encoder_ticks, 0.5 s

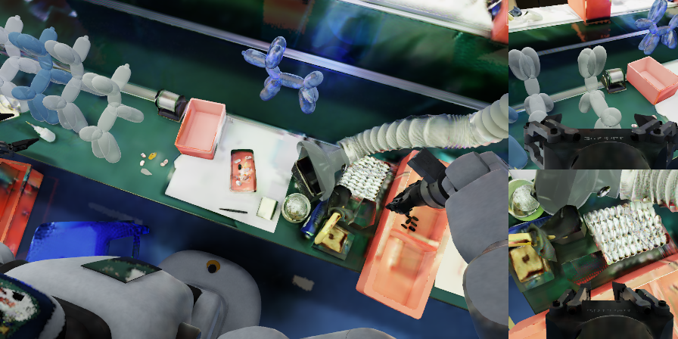R joints -105 -52 19 87 76 -6 -46, 439 -485 165, 7 10 -99, 86 -51 1, 30. L joints 143 -54 -113 -122 -51 34 51, 296 463 275, 75 -29 -60, -37 -93 -2, 102. Camera 144 -198 966, 31 11 -94, 33 -95 0
853,1456,2263,3033,2907,1979,1526,30,3675,1437,762,656,1465,2434,2632,102

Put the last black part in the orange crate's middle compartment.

904,1426,2311,3174,3003,1849,1624,32,3675,1437,762,656,1465,2434,2632,102
